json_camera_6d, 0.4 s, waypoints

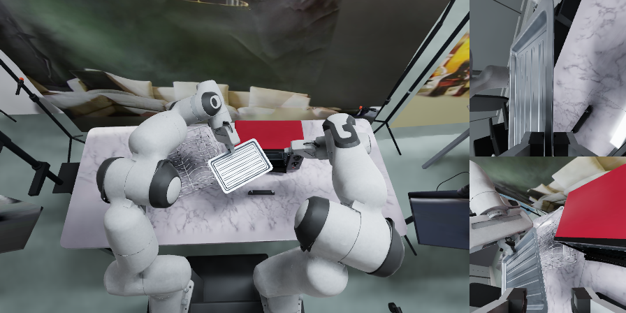R 217 -20 1074, -86 9 50, 51 16 85, 34. L -13 -25 1105, 35 90 26, -35 -13 93, 7. Camera 1241, 0 -50 -87
{"right": {"position": [0.217, -0.020, 1.074], "rotation": [-0.001, -0.983, 0.183, 0.507, 0.157, 0.848], "gripper": 0.034}, "left": {"position": [-0.013, -0.025, 1.105], "rotation": [-0.869, 0.417, -0.268, -0.350, -0.134, 0.927], "gripper": 0.007}}

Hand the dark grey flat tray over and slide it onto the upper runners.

{"right": {"position": [0.215, -0.013, 1.069], "rotation": [-0.025, -0.981, 0.193, 0.496, 0.156, 0.854], "gripper": 0.034}, "left": {"position": [0.021, -0.014, 1.107], "rotation": [-0.855, 0.449, -0.258, -0.317, -0.059, 0.947], "gripper": 0.000}}
